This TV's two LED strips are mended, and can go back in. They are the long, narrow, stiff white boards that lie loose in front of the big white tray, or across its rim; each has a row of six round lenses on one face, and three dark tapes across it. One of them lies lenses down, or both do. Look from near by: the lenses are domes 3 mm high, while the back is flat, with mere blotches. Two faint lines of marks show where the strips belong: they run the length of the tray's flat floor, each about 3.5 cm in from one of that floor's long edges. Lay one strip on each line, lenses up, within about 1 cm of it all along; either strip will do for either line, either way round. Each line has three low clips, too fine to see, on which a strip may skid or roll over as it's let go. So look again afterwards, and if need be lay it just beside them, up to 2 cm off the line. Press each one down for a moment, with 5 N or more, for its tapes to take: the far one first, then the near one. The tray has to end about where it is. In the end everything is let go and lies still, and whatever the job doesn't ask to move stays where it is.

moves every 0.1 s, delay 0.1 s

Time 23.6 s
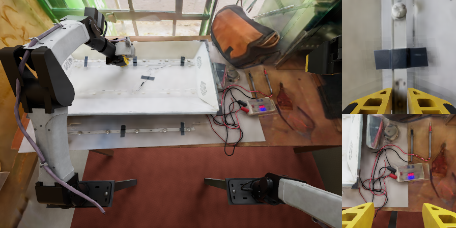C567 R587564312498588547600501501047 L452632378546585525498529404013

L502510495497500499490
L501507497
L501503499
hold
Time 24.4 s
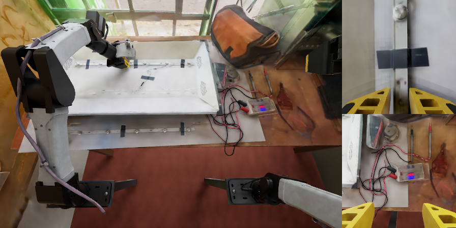C567 R587564312498588547600501501047 L453634378548584524499529404024

L500502495
L500499495
L499496496
L499491498
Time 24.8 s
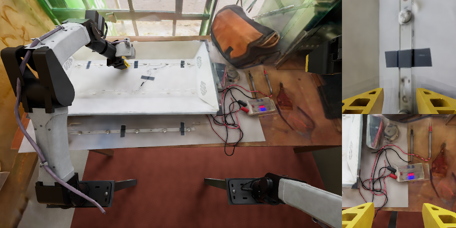C567 R587564312498588547600501501047 L453634377548584524499528404031

L498487501
L498485505
L498483510505500501500
L499484512506500501500
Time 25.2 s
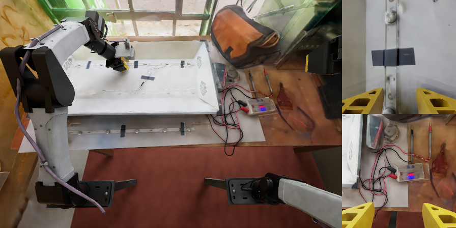C567 R587564312498588547600501501047 L452633374548586519500522402031

L500485512506500501500
L500486511506501501500
L500487511506500501500
L500488511506500501500
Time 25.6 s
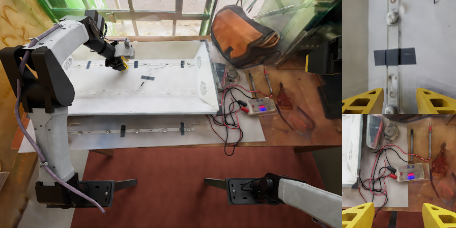C567 R587564312498588547600501501047 L452633374548586519500522402031

L500488511506500501500
L500488511506500500500
L500490508504501500500
L500494504
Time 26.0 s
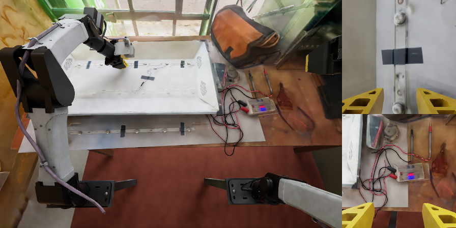C567 R587564312498588547600501501047 L452631376547585522500525403031

L500497502
L500503498
L500504498
L500503498
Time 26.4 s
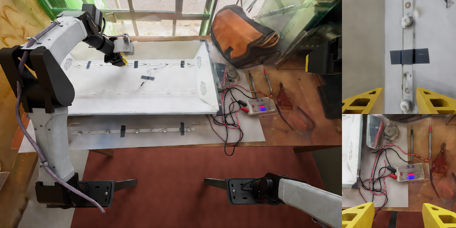C567 R587564312498588547600501501047 L452629377547585524499527404031

L500503499
L500503499
L500502500
hold
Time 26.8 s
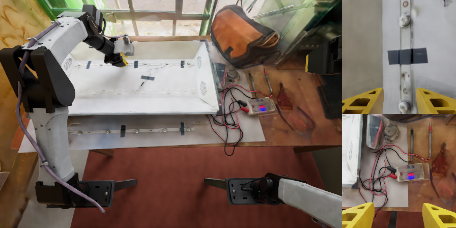C567 R587564312498588547600501501047 L452629377547585523499527404031

hold
hold
hold
L500500500500499500469
L500500500500500500469
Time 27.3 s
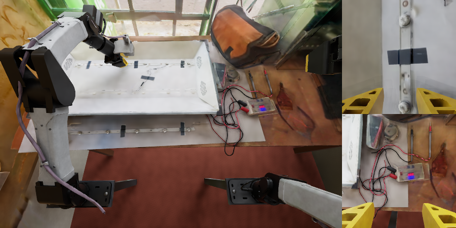C567 R587564312498588547600501501047 L452630377547585523499527404021

L500500500500499500490
hold
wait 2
L501501500
L502502500
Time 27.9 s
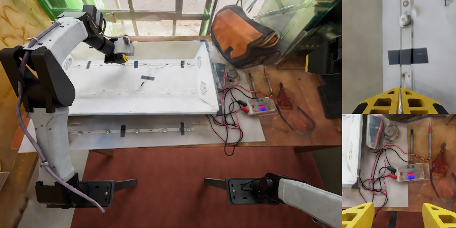C567 R587564312498588547600501501047 L452630377547585523499527404000

L504504500499500500500
L505506500
L506509500
L506512500499502500500
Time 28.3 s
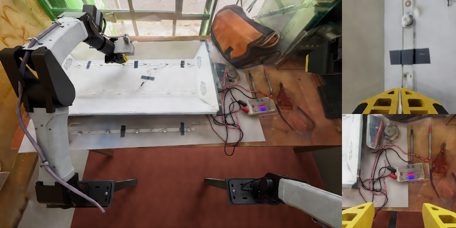C567 R587564312498588547600501501047 L452630378547585524500527404000

L506514500
L505516499
L504514498
L504513496
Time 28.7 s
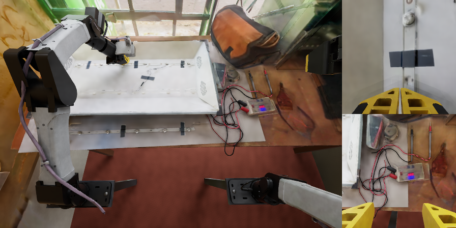C567 R587564312498588547600501501047 L453632379547585524499528404000

L504511495
L504509496
L504508496
L504507496
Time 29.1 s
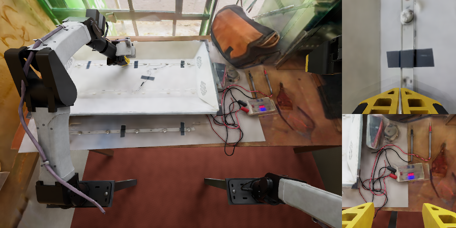C567 R587564312498588547600501501047 L453634378547585524499527404000

L504507497
L504507497
L504506497
L503506497
L501504498
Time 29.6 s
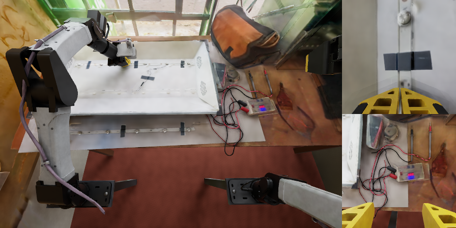C567 R587564312498588547600501501047 L453635378547585523499527404000

L501503499
L501503499
L500503499
L500502499
L500503499
L501502499
L500502499
L500502499
L501502499
L500502499
L500502499
L500502499
L500502499
L501502499
L500502499
L500502499
L499510496497499501500
L497518493495499502500
L495527488493499504500
L494536484490499505500
L492545480487498506500
L490554476485498508500
L490553477486498508500
L491552477486498508500
L491551478487499507500
L491550478487499507500
L492550478486499507500
L491550478486498507500
L491551478486499507500
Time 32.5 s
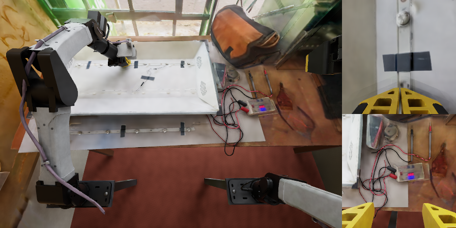C567 R587564312498588547600501501047 L454635378548585523498527404000

L491552477486499507500
L491552477486499507500
L491552477486499507500
L491551478486499507500
L491551478486499507500
L491552477486499507500
L497524490494499504500
L502497502501500500500
L501491499
L500487496
L497472490500499502500
L495458482499499503500
L491439469499499504500
L488419468504498505500
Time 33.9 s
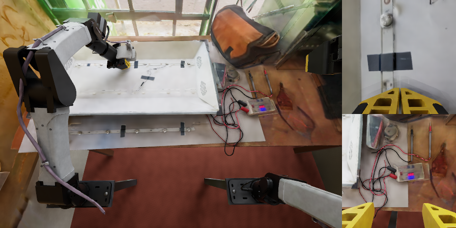C567 R587564312498588547600501501047 L454635373548586517498521402000

L484406461507498506532
L481401456509498506532
L477413446507498507519
L475427440506498508500
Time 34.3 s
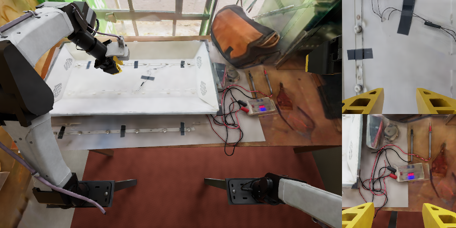C567 R587564312498588547600501501047 L451616354544589510498512401031

L472446434504497508500
L469458431503497508500
L469473429503497508500
L470485429503498509500
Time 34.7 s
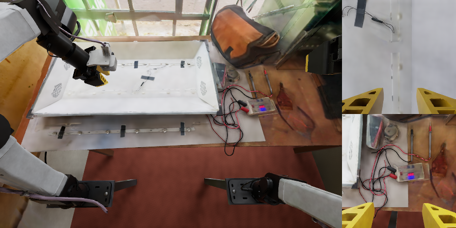C567 R587564312498588547600501501047 L446605333539592505498506400032

L472501431503498508500
L473511435502498508500
L476520447503499507500
L478524457504499507500
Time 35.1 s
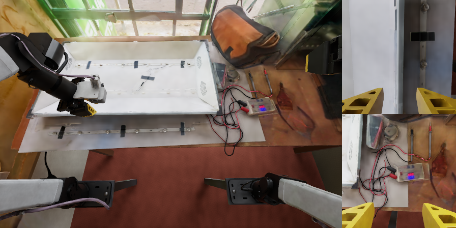C567 R587564312498588547600501501047 L438611304534594497500497400032

L482522471506500506500
L485518480506500505500
L488509493507500504500
L490503501508500504500
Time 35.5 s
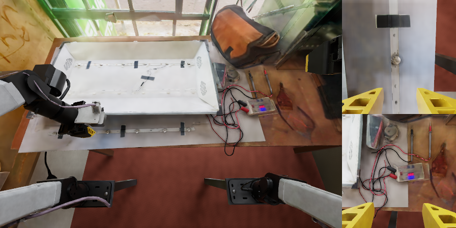C567 R587564312498588547600501501047 L435621292531595494500494400032

L492495507509499504500
L492491507508499503500
L493489508508499503500
L493488508508499503500
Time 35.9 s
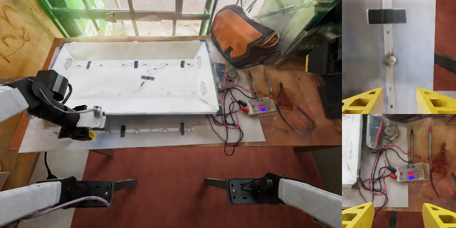C567 R587564312498588547600501501047 L434625290530595494499494400032

L493488508508499503500
L493488508508499503500
L494490507507499503500
L496493506505499502500
L497496504
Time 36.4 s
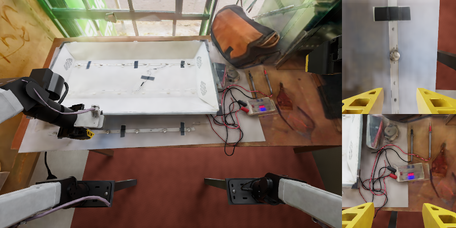C567 R587564312498588547600501501047 L433623291528596499500499400032

L498498503
L499498503
L500498502
L500498502
L500498502
L500499502
L500499502
L500499502
L500499502
hold
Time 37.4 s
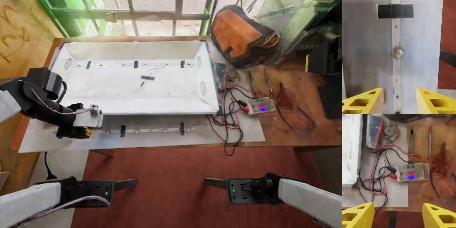C567 R587564312498588547600501501047 L432622292528596501501501400032

hold
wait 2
L501504500
L501509501
L501519500
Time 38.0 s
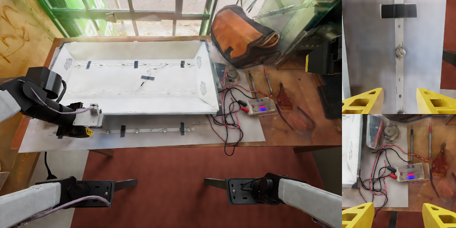C567 R587564312498588547600501501047 L432622293527596503501503400032

L502529496497501499500
L503538489494501499500
L503540485492500499500
L504534485493500499500
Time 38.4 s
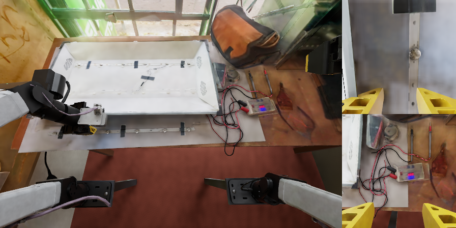C567 R587564312498588547600501501047 L432628296527596507500507400031

L503534488493500499500
L503531488493500499500
L503527487493501499500
L504514487495501499500
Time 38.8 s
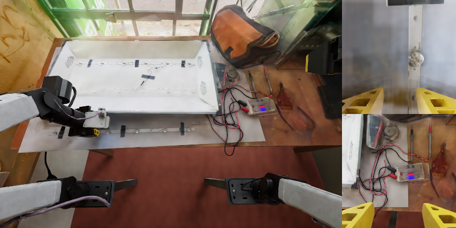C567 R587564312498588547600501501047 L432635296527596506501506400032

L504510487495501499500
L503510487495500499500
L503510487495500499500
L504510487495501499500
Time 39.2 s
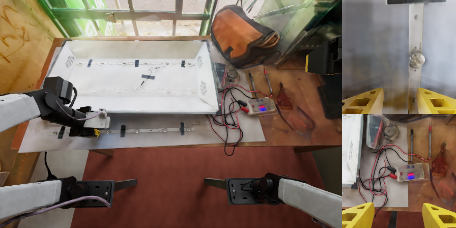C567 R587564312498588547600501501047 L432636296527596505500505400032

L503508489495500499500
L502506491496500499500
L502506492496500499500
L502506492496500499500
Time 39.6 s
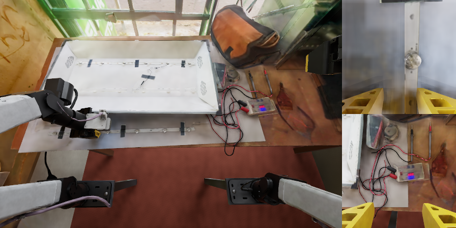C567 R587564312498588547600501501047 L432636295527596505500505400032

L502505492496500499500
L502505492496500499500
L502505492496500499500
L502505492496500499500
L502503492496500499500
L502501492496500499500
L502490492497500499500
L501480492
L500467497
L499457508505500500500
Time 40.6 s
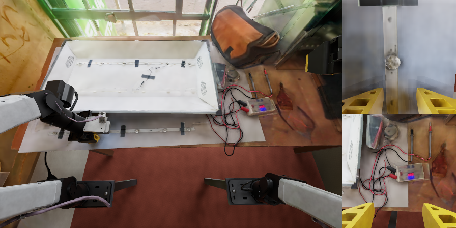C567 R587564312498588547600501501047 L433635290528596497501496400032

L499460512507500501500
L499468510506500500500
L500480507504500500500
L499486507504500500500
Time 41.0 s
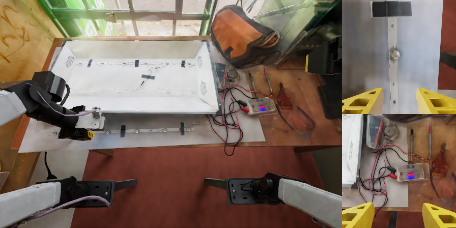C567 R587564312498588547600501501047 L433625291528596499501498400032

L499489507504500500500
L500490507504500500500
L500490507504500500500
L500490507504500500500
L500491505503500500500
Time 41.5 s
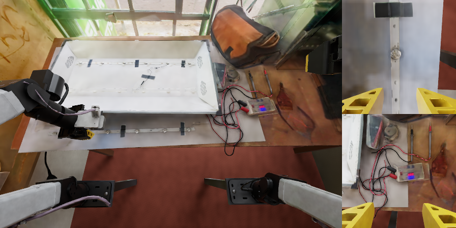C567 R587564312498588547600501501047 L433624291528596499501499400032

L500495503
L500498501
hold
hold
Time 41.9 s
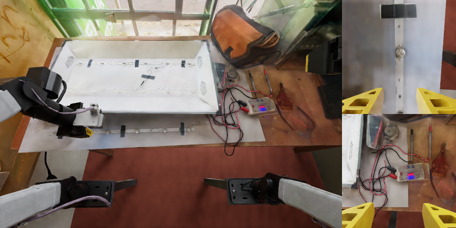C567 R587564312498588547600501501047 L432622293528596502501502400032

L501504500
L501508500
L502518499
L502528497499501500500
L503537491496501499500
L503540487494501499500
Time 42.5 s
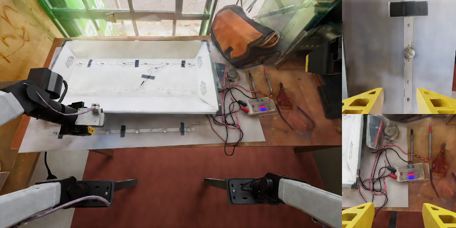C567 R587564312498588547600501501047 L432626295527596506501506400032

L504535487494501499500
L503529487494501499500
L503522488495501500500
L503518488495501500500
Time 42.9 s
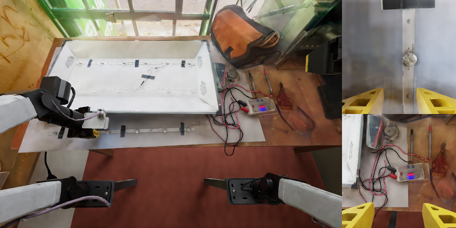C567 R587564312498588547600501501047 L432633295528596505501505400032

L503514489495501500500
L503513489495501500500
L503512489495501500500
L503511490496501500500
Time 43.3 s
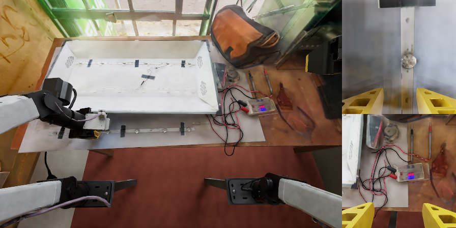C567 R587564312498588547600501501047 L432635295528596504500505400032

L503511490496501500500
L503511490496501500500
L502509491496501500500
L501505495
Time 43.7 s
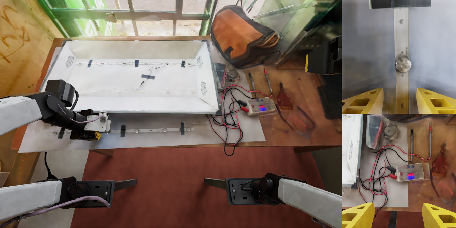C567 R587564312498588547600501501047 L433637293528596502500502400032

L500502498
L500502498
L500502498499500500468
L500502498499500500468
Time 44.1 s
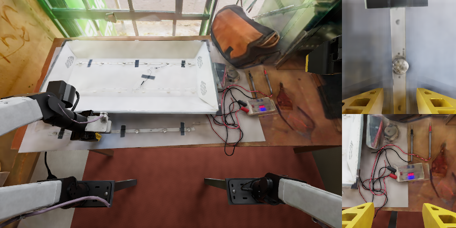C567 R587564312498588547600501501047 L433637293528596501499502400022

L499502498500500500489
L499502498499500500489
L499502498499500500489
L499502498
L499502498
L499502498
L499502498
L499502498
L499502498
L499502498
L499502498
L499498498
L499494498
L499482499
L499471500
L498451509505500501490
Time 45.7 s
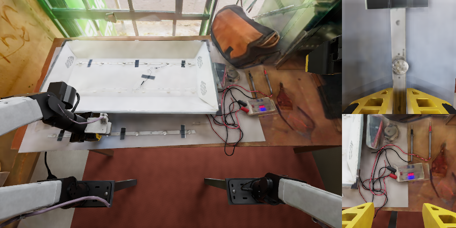C567 R587564312498588547600501501047 L434636289529596496499496400012

L498436517508500501490
L498431522509500501490
L498432524508500501490
L500444533507500501490
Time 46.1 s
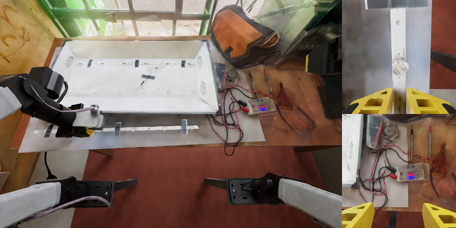C567 R587564312498588547600501501047 L434619291529596495500495400012

L502455542507501501490
L504476555504501501490
L506491563
L507502571501500500490
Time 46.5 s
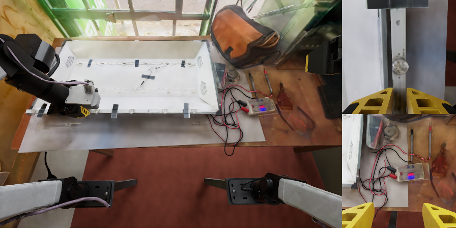C567 R587564312498588547600501501047 L435608305529596498497499400012

L508507575
L507510570502500500490
L506513563
L505515548
